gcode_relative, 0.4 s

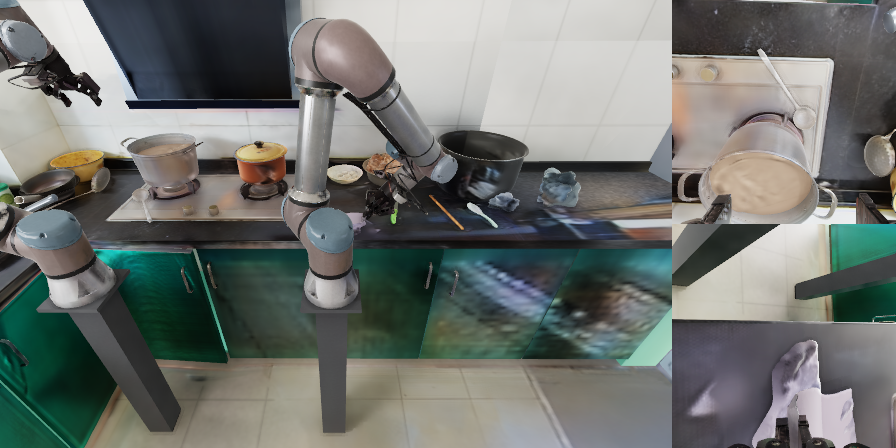R 331 -473 53, 3 64 -77, 4 77 64, 9. L 370 412 431, 48 0 -88, -1 100 -1, 88. Camera -656 -371 676, 83 1 -56, 1 -100 0

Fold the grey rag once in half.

T1 G91 G1 X-0.6 Y-0.3 Z-0.4 A0.0 B0.0 C0.0 S33.5
